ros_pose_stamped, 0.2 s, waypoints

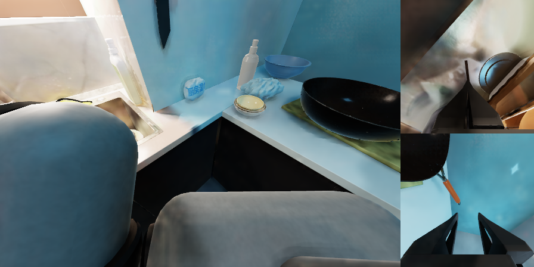R 215 -536 236, 49 -86 -13, 19 -4 98, 41. L 336 620 -182, 17 -6 -98, 3 -100 7, 0. Base. Camera 63 61 311, 70 -1 -72, -1 -100 0
right_pose: {position: {x: 0.2148, y: -0.5364, z: 0.2358}, orientation: {x: 0.710, y: 0.245, z: 0.121, w: 0.649}}
right_gripper: {position: 0.0412}
left_pose: {position: {x: 0.3355, y: 0.6199, z: -0.1819}, orientation: {x: 0.996, y: 0.016, z: 0.084, w: 0.033}}
left_gripper: {position: 0.0000}
base: {forward: 0.0000, left: 0.0000, turn_left: 0.000}

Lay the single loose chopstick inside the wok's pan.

right_pose: {position: {x: 0.2147, y: -0.5366, z: 0.2360}, orientation: {x: 0.711, y: 0.245, z: 0.121, w: 0.648}}
right_gripper: {position: 0.0419}
left_pose: {position: {x: 0.3376, y: 0.6187, z: -0.1833}, orientation: {x: 0.996, y: 0.016, z: 0.085, w: 0.034}}
left_gripper: {position: 0.0200}
base: {forward: 0.0000, left: 0.0000, turn_left: 0.001}
